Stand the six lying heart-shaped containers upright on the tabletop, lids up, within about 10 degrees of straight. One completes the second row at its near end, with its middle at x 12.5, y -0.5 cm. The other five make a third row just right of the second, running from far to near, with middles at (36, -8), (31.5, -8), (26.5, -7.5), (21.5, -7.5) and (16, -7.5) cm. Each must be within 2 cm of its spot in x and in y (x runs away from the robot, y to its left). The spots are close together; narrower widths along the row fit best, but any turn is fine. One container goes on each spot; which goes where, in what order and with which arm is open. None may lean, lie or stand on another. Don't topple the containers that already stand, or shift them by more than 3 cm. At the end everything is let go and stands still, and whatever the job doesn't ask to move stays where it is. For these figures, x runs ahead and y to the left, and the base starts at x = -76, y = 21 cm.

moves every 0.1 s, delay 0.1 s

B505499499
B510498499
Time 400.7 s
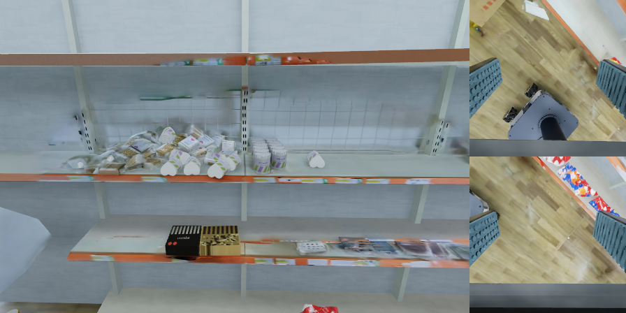C518 R627570318500595531576479562085 L380571315499595531573480565086 E500517

B515497499
B518496499
B519495499
B518495499
B518495499
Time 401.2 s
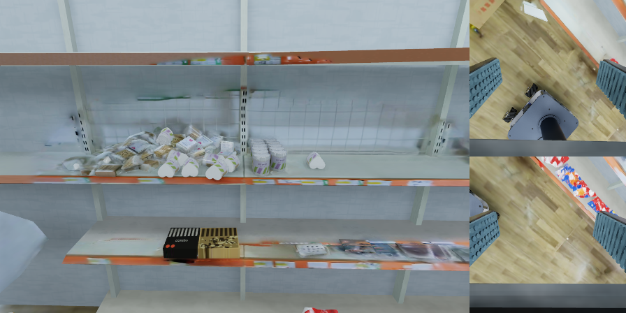C517 R628567316500595531576479561085 L380569315499595531574480565086 E500517

B518495498
B518495498
B519495499
B519495499
B519496499
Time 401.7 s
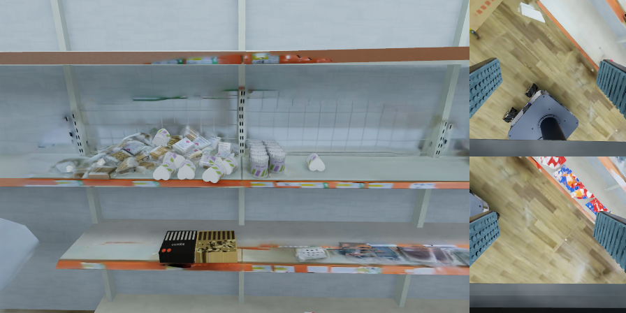C518 R618568319500595531576479561085 L371570318499595531574480564086 E500517

B519496499
B518496499
B518495499
B518495499
B518495499
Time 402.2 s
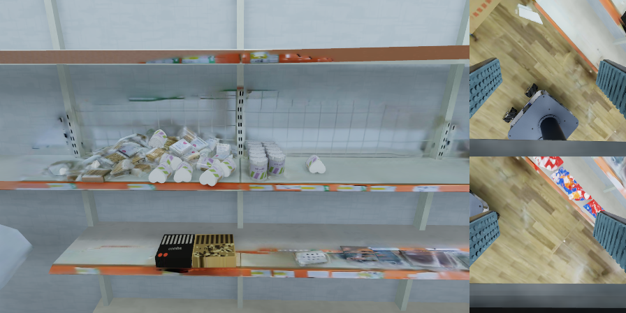C517 R623571318500595531576479561085 L376573316499595531574480565086 E500517

B519495499
B519495499
B519495499
B519495499
B519496499
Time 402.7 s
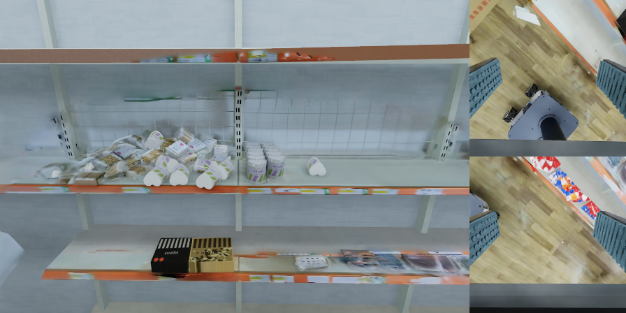C517 R624569319500595531576479561085 L376571317499595531574480565086 E500517

B518496499
B518496499
B518495499
B519495498
B519495498
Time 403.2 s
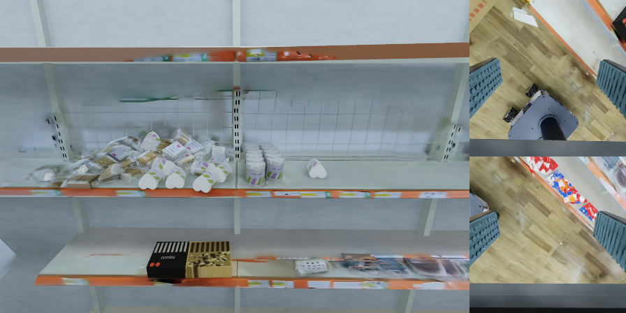C517 R623571318500595531576479561085 L376572316499595531574480565086 E500517

B519495499
B519495499
B518495499
B518496499
B518496499
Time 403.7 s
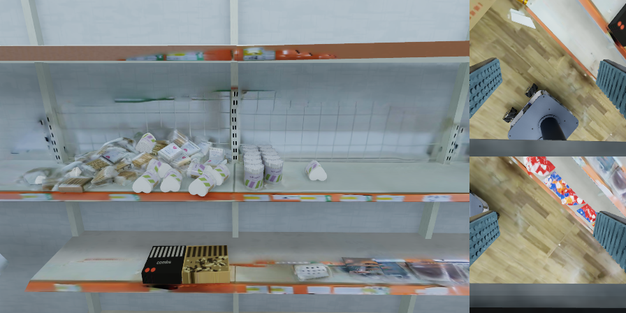C518 R623571318500595531576479561085 L375572317499595531574480565086 E500517

B519496499
B519495499
B519495499
B519495499
B518495498
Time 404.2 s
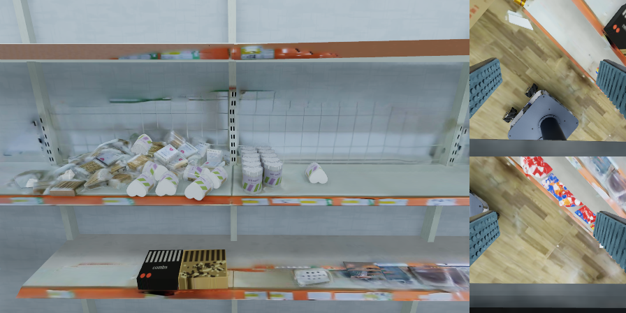C518 R624571318501595531577479561085 L377573318499595531574480564086 E500517

B518495498
B518496499
B519496499
B519496499
B519495499
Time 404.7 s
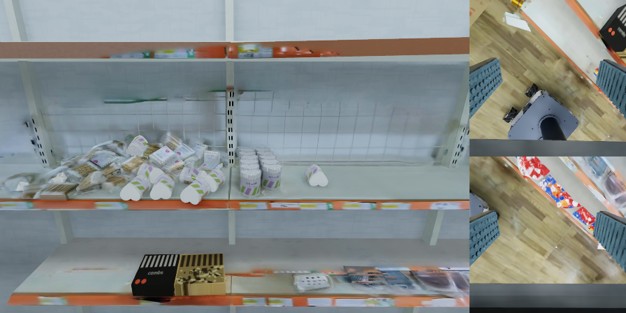C517 R623569318500595531577479561085 L375571318499595531574480564086 E500517

B519495499
B519495499
B519495499
B518495499
B518495499
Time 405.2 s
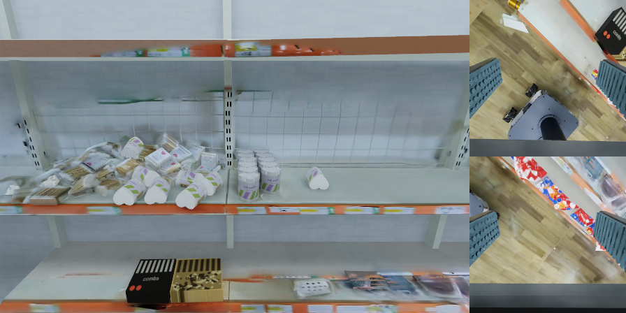C517 R622572315501595531577479561085 L375574316500595531574480564086 E500517

B518496499
B518496498
B519496499
B519495499
B519495499
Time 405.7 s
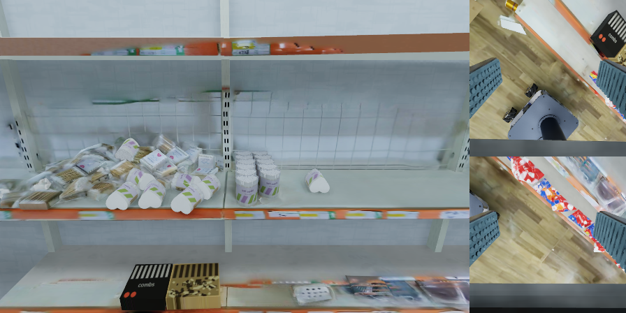C517 R621571313501595531577479561085 L374573314499595531574480564086 E500517

B519495499
B518495499
B518495499
B518496499
B519496499
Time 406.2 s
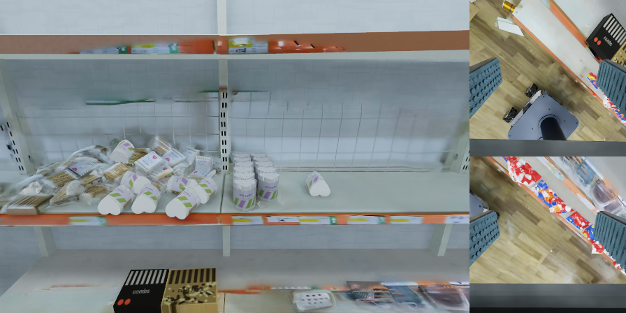C518 R622571320500595531576479561085 L375573319499595531574480565086 E500517

B519496498
B519495499
B519495499
B518495499
B518495499
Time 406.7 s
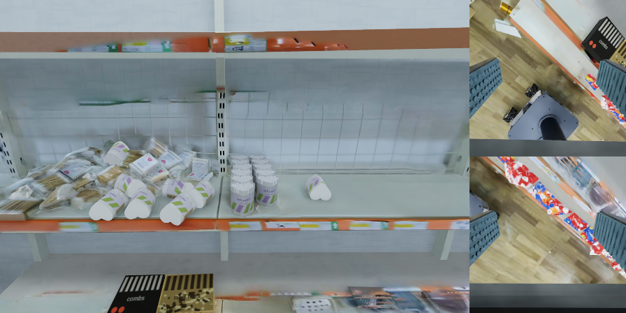C518 R623575314500595531576479561085 L376576313499595531574480564086 E500517

B518495499
B519496499
B519496499
B519496499
B519495498
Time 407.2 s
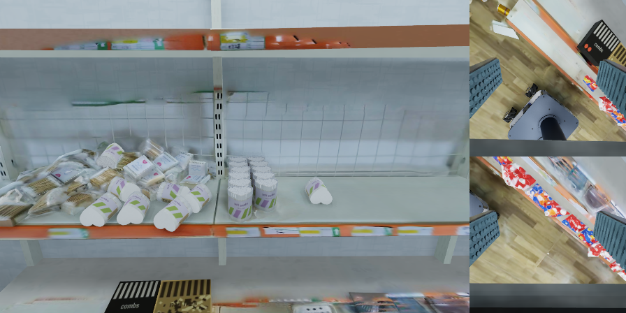C517 R625572315500595531576479561085 L377574314499595531574480564086 E500517

B518495499
B518495499
B518495498
B519495499
B519495499
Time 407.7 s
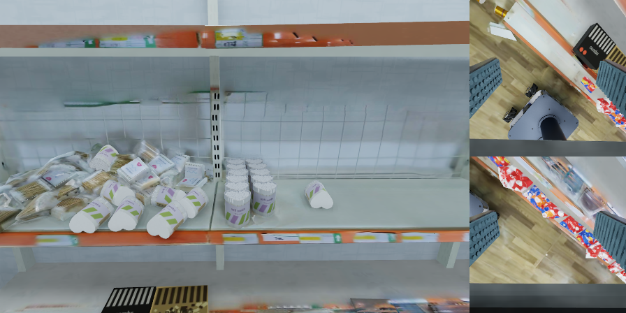C517 R620566318500595531576479561085 L373568316499595531574480565086 E500517

B519496499
B519496499
B514497499
B509498499
hold
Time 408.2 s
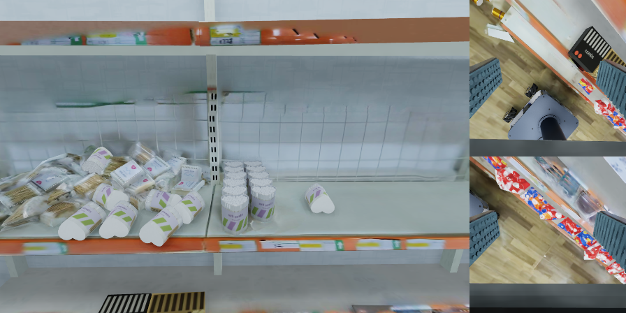C517 R623573315500595531576479561085 L376575314499595531574480565086 E500517

hold
hold
hold
R499499502
R497498507501503500500
R495496513503506499500
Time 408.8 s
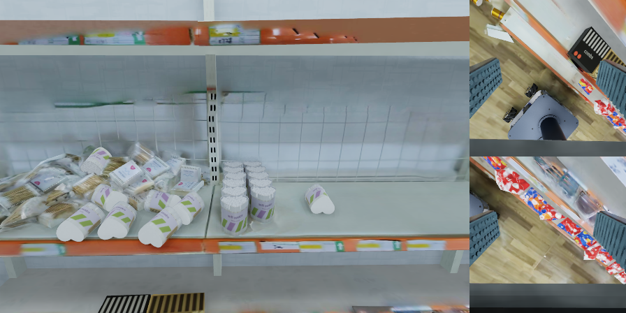C517 R622569314501595532578480559085 L374571315500595531574480564086 E500517

R492495519504508499500
R488494525505510499500
R483493530507512499500
R479491534508513500500
R475491537509512500500
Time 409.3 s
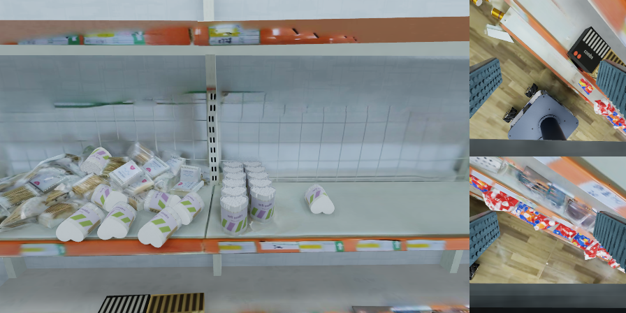C517 R615566327508591540588474541085 L374571315500595531574480564086 E500517

R470492538510512501500
R466493538511512502500
R461493538511511504500
R456494537512510505500
R453496535512509505500
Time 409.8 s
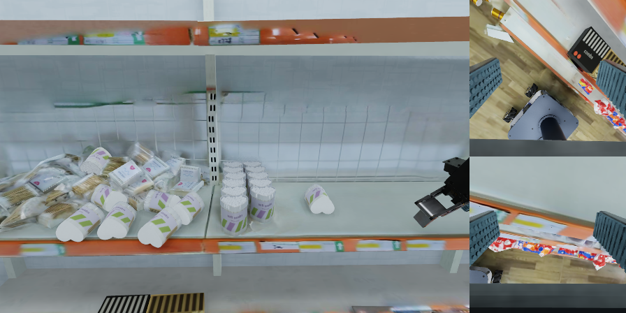C517 R598562347515582555596475513085 L374571315500595531574480564086 E500517

R450498531511507506500
R449500527510506508500
R449501523509505508500
R451502519508503508500
R454503514507502507500
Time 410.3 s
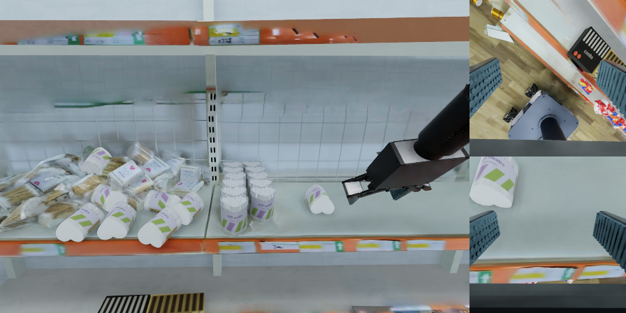C517 R572561362512572568599488495085 L374571315500595531574480564086 E500517

R459504510506501507500
R466503507505500506500
R475503505503500504500
R485502503
R494501501
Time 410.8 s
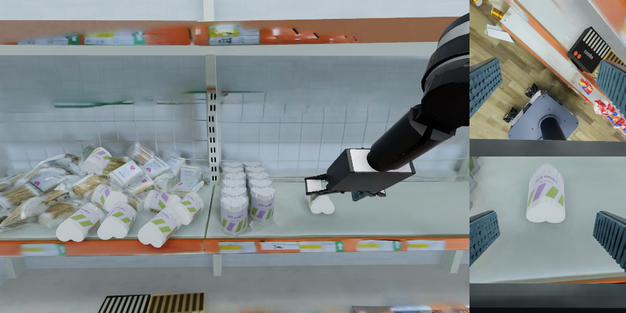C517 R555562367506567574600499493085 L374571315500595531574480564086 E500517

hold
hold
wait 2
R501507510500501501500
R503524530
R506540544500501500500
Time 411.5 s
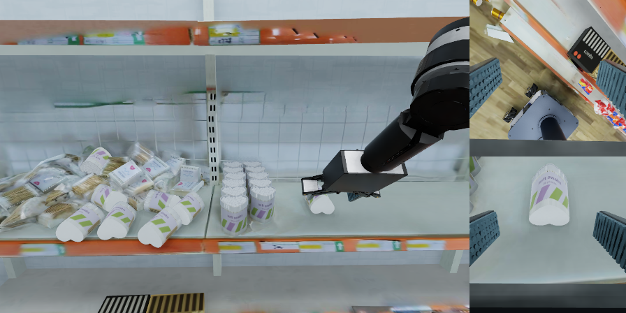C517 R555565371506567574600500492085 L374571315500595531574480564086 E500517

R506537535
R503518515
R500504503
hold
hold
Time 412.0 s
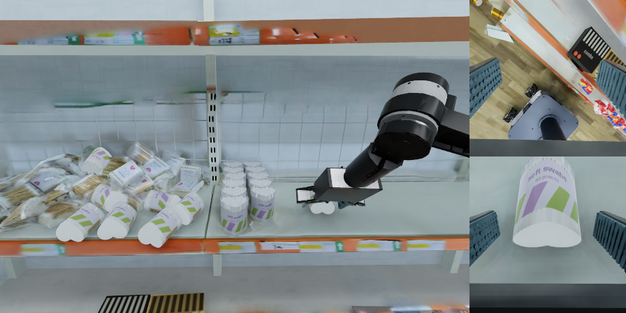C517 R556576382506567574600500491085 L374571315500595531574480564086 E500517

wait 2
R500500500500501500495
R500500500500501500495
R500500500500500500495
R500499500500500500491
R500500500500500500491
R500501500500500500491
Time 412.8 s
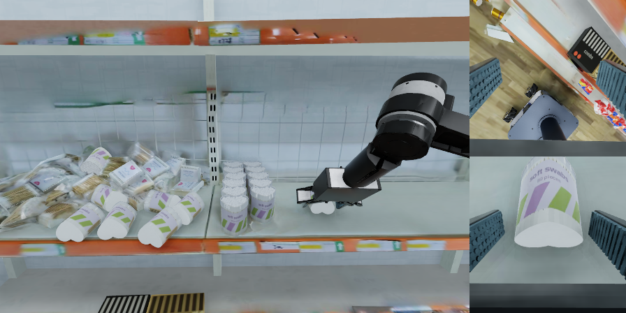C517 R556576382507567574600500491075 L374571315500595531574480564086 E500517

R501500500500500500491
R500499500500500500491
R500495500500500500491
R500490500500500500491
R500487500500500500491
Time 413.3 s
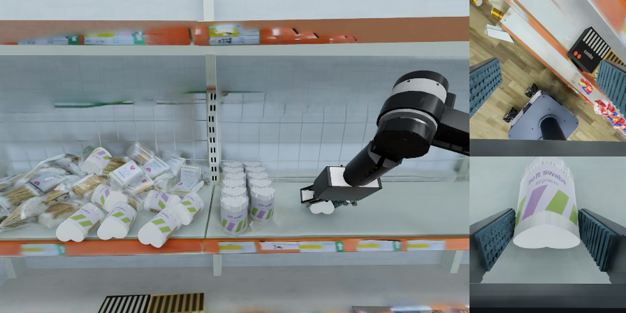C517 R556575382507567574600500491059 L374571315500595531574480564086 E500517

R500488500500500500491
R500493500500500500491
R500498500500500500506
hold
hold
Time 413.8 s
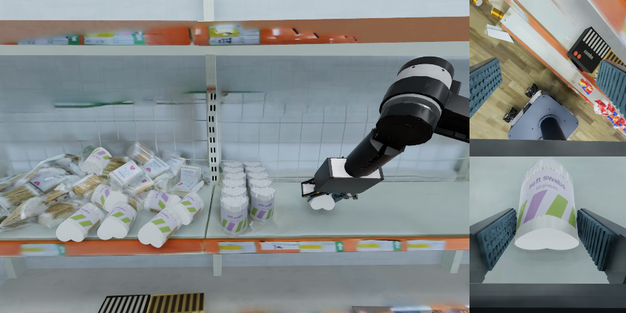C517 R556571382507567574600500491057 L374571315500595531574480564086 E500517

R498498500501499499500
R493495500501496498500
R487490499502491497500
R480486498504487496500
R475481497505484495500
R471476495506481494500
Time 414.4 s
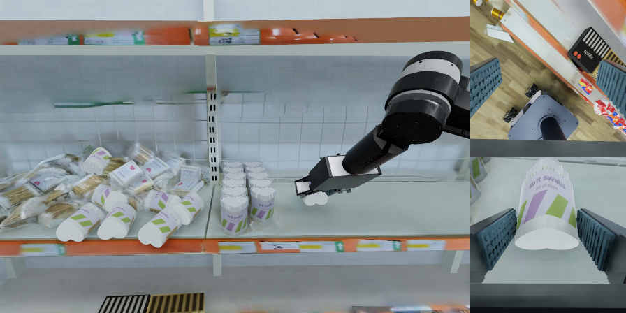C517 R549566381499564577600494507057 L374571315500595531574480564086 E500517

R467472493508478492500
R463469489511477491500
R460466486513476491500
R459463482514475490500
R460461478515476489500
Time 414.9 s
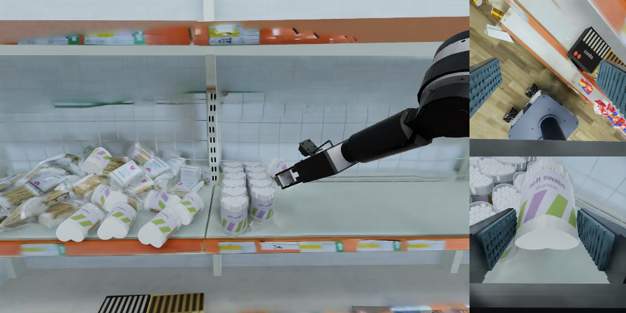C517 R530551376474551582585472544057 L374571315500595531574480564086 E500517

R461460475517477489500
R461460472518478490500
R463461469519479490500
R467462467519480490500
R471464467519482492500
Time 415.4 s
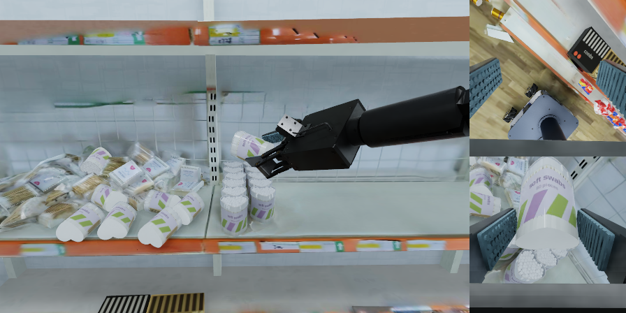C517 R509531361448533579552439559057 L374571315500595531574480564086 E500517

R474467468518485493500
R477471470517487493500
R481476473515489495500
R486481478512492497500
R491486484509495497500
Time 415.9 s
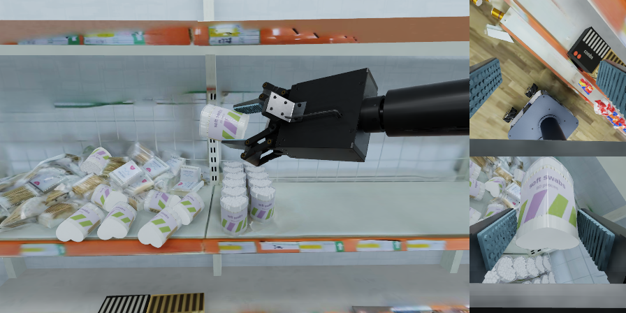C517 R497516346432517572529417547057 L374571315500595531574480564086 E500517

R495491490505497498500
R498496496
hold
hold
hold
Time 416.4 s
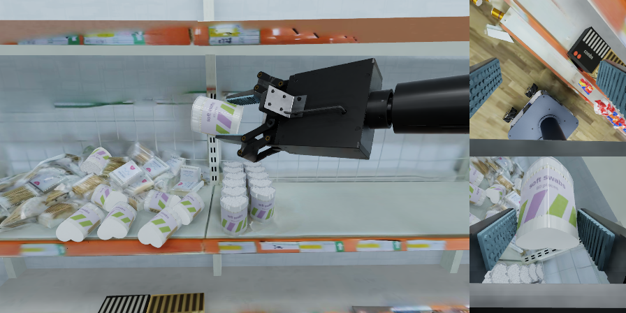C517 R495513342430514570525413543057 L374571315500595531574480564086 E500517

hold
L504497504501500499500
L514488515505499498500
L529476528510498495500
L546464537513498492500
L561453541515498489500
L576445541517499486500
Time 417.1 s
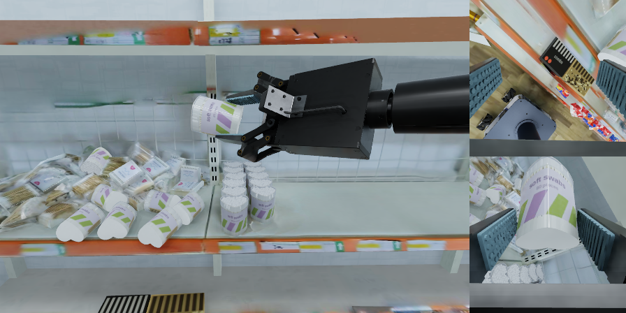C517 R495513342430514570525413543057 L390559328508589545569462562086 E500517

L588439536516500483500
L598435527514501480500
L603435516512502478500
L603439505510504478500
L599445496507505480500
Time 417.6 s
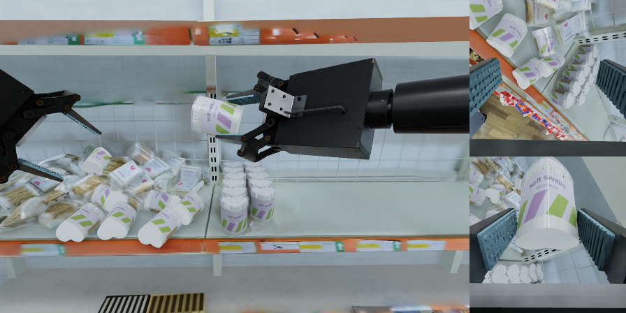C517 R495513342430514570525413543057 L439527343536566566547426548086 E500517

L588452489504504482500
L574462486502504484500
L555473487501504488500
L532485491500503493500
L512495496
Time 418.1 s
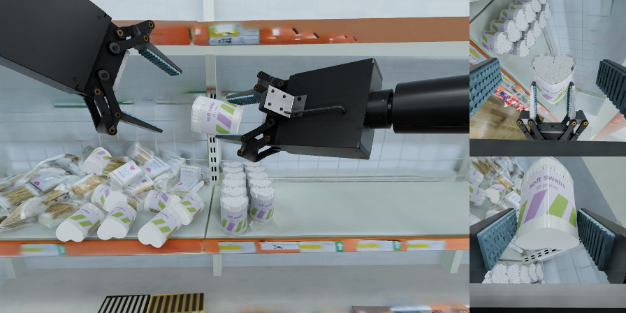C517 R495513342430514570525413543057 L476506338558549566526413541086 E500517

L503499499
hold
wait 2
L508507510
L525521529
L529525531
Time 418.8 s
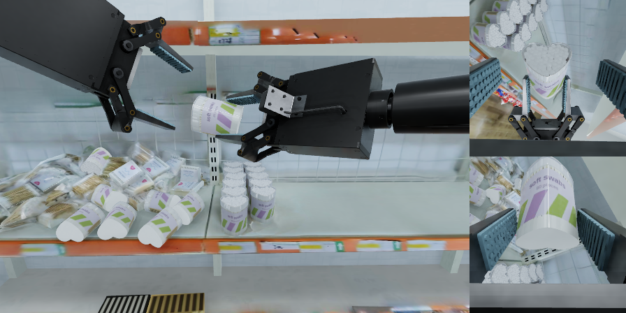C517 R495513342430514570525413543057 L481507340559547566525412541086 E500517

L516515515
L504504503
hold
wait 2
L500500500500500500495
L500500500500500500495
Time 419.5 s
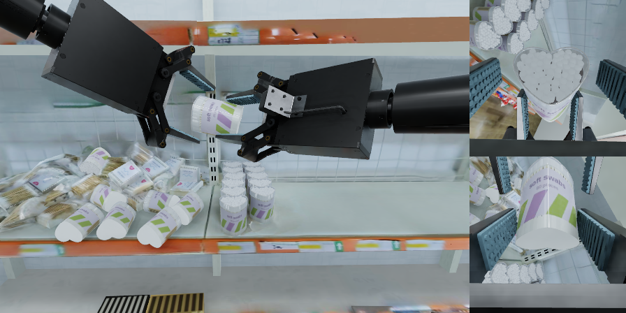C517 R495513342430514570525413543057 L487513346559548565526413541086 E500517

L500500500500500500495
L500500500500500500491
L500500500500500500491
L500500500500500500491
L500500500500500500491
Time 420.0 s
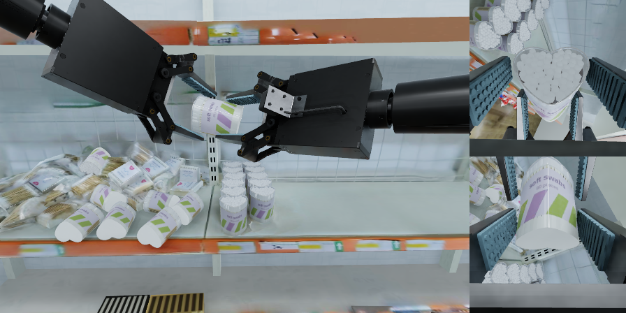C517 R495513342430514570525413543057 L487513346559548565526413541071 E500517

L500500500500500500491
L500500500500500500491
L500500500500500500491
L500500500500500500491
L500500500500500500495
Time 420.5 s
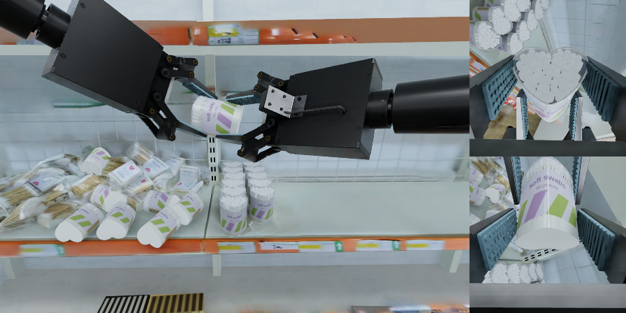C517 R495513342430514570525413543057 L487513346559548565525413541058 E500517

L500500500500500500491
L500500500500500500495
R501500500500500500515 L500499500500500500495
R501500500500500500515 L500500500500500500495
R502500500500500500513 L500500500500500500506
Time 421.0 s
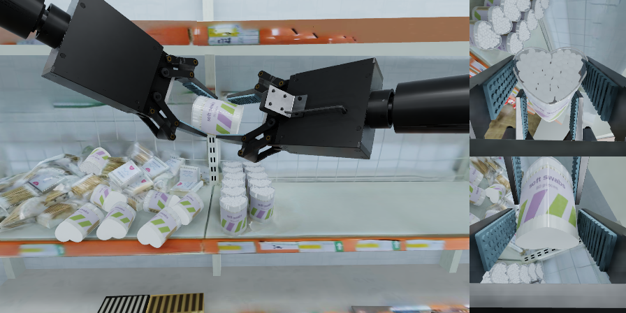C517 R495513342430514570525413543063 L487512346559548565525413541058 E500517

R502501499500500500505
hold
hold
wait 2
R509504505
R525512512
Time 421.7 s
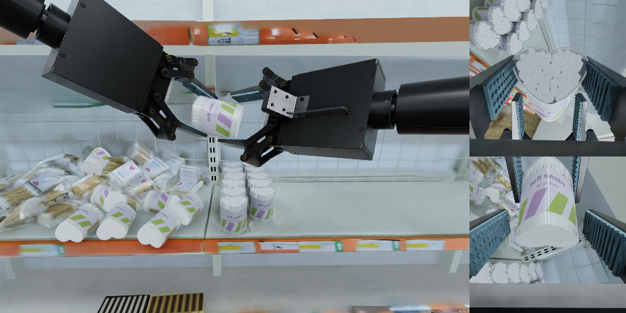C517 R496513342430514570525413542070 L487512346559548565525413541058 E500517

R529515514
R516508508
R504502502
hold
hold
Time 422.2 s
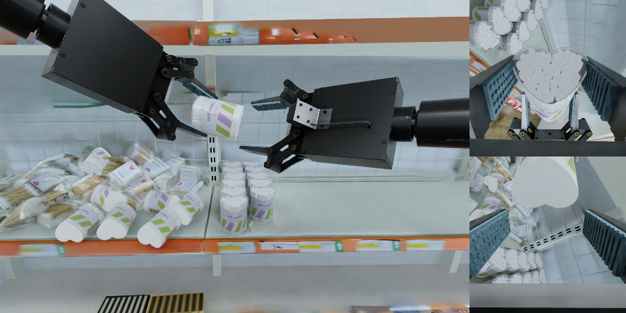C517 R504517346430514570525413542070 L487512346559548565525413541058 E500517

hold
R501500501499500501500
R505500503496501503500
R510501505491503506500
R514502507487505510500
R518502509484506513500
R523502511481506515500
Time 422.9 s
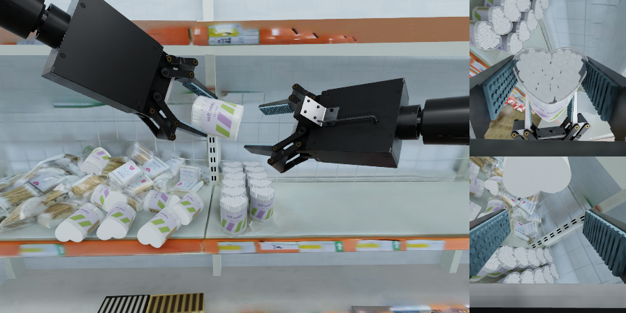C517 R508518348432517571537424553070 L487512346559548565525413541058 E500517

R526503511478507517500
R528504510475509520500
R529505508474510521500
R530505507473510522500
R530506505472510524500
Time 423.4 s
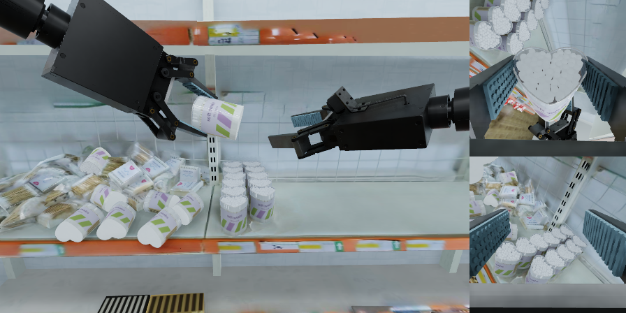C517 R522520353436525572567472569070 L487512346559548565525413541058 E500517

R530506503471510525500
R530506501470510525500
R529506498471510525500
R527505496471510524500
R526504495472510523500
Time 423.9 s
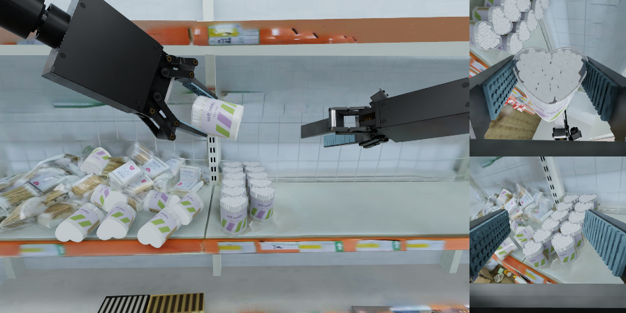C517 R537523353435534568575542551070 L487512346559548565525413541058 E500517

R524503493473509523500
R521503491475509522500
R519502491476508520500
R517501491479506517500
R515501491481506515500
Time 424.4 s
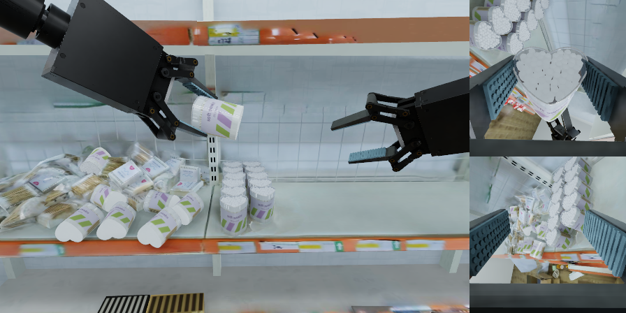C517 R548525349431538562554583509070 L487512346559548565525413541058 E500517

R513501492484505513500
R510500493488504510500
R507499495491503508500
R504499497495501504500
R502500499
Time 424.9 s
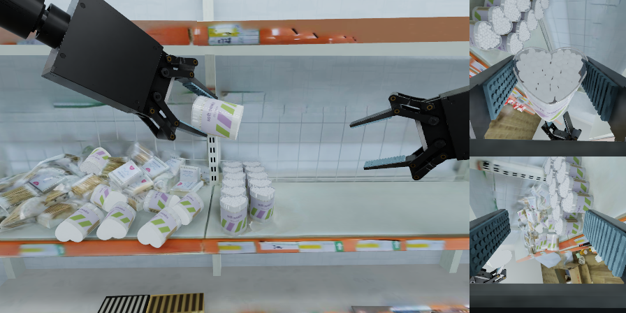C517 R553525345428539558537592484070 L487512346559548565525413541058 E500517

hold
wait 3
L502503502501500503500
L508513507505502510500
L517526514509505518500
L525536519511507526500
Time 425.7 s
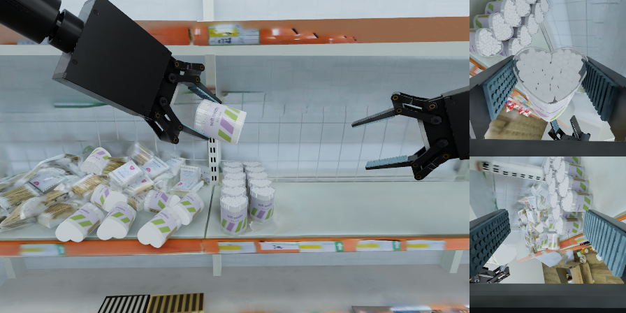C517 R553525345428539557537592483070 L489516348555550567535413536058 E500517

L531545520513509532500
L535551519515512536500
L537554516516514538500
L539554511515516538500
L539552506514516537500
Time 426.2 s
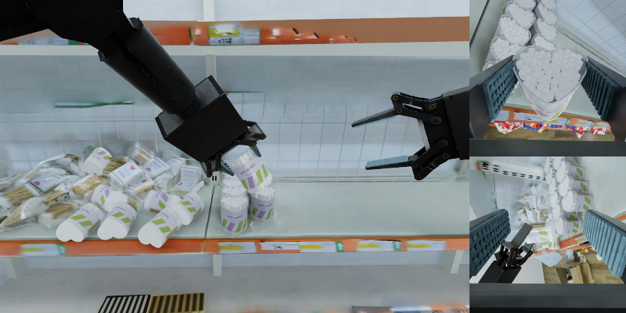C517 R554525345428539557537592483070 L506540358535559573585448502058 E500517

L536547501513515533500
L531540497511513527500
L524530496508510520500
L514517497504506512500
L505506499501502505500
